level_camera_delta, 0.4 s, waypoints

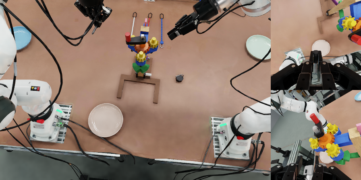R 146 619 491, -77 52 -37, 1 60 80, 31. L -131 581 515, 4 100 4, 92 -2 -40, 12. Camera 1153, 1 92 39, 100 -1 0

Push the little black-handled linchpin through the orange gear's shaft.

R500500500500500500499 L562487552494472497488
